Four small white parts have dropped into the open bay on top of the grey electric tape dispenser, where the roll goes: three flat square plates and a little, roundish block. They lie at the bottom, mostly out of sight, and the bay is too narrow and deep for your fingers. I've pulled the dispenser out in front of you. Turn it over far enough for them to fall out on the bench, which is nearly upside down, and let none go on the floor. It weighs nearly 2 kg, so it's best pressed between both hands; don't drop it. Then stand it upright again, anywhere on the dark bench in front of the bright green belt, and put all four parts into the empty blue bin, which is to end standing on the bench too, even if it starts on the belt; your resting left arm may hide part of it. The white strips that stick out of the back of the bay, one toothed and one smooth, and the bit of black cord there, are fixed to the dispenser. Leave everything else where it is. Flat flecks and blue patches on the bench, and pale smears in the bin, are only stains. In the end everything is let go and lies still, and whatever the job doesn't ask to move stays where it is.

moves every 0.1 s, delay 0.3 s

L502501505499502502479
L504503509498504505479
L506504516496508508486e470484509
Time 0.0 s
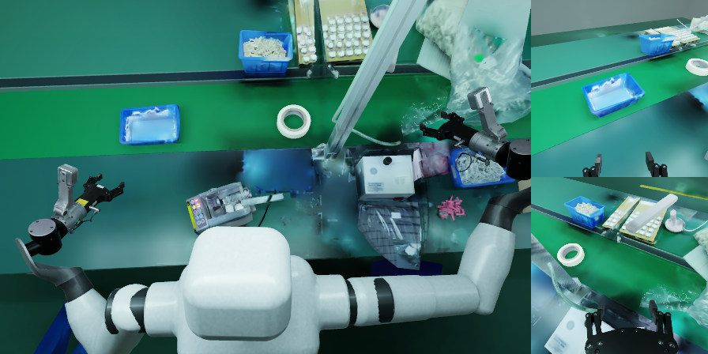C572 R621731369458560568586501551070e617708253 L382763332529559575594498466071e401743218

L508505520494510510500e462478514
L510508524492514513500
L512508529491517515500
L511506531491518516500
L511505530492518516500e462461545
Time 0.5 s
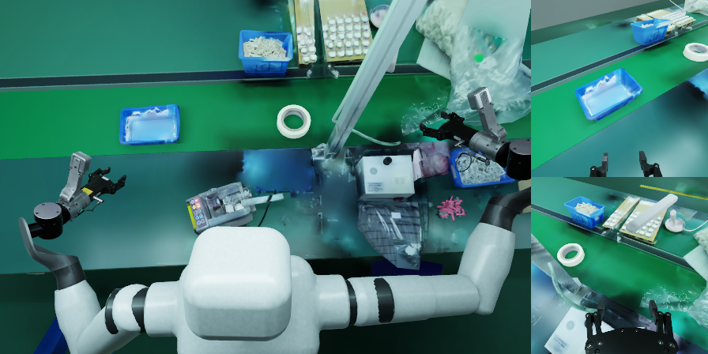C572 R621731369458560568586501551070e617708253 L386765340530569566588507452051e390736224

L511505528493518516500e469460546
L508505526493517517500
L509504525494517517500
L510502526495518516500
L511501526495518515500e503484546
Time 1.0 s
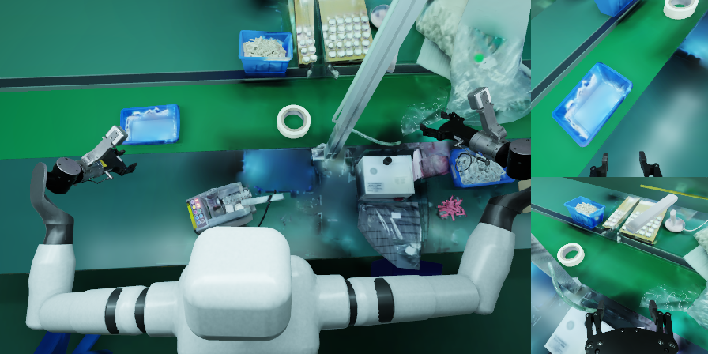C572 R621731369458560568586501551070e617708253 L391769353527584547567518428051e375723243

L513501526495517515500e507485546
L510500524494517516500
L512499524493518515500
L510497521493515512500
L507496517494511511500
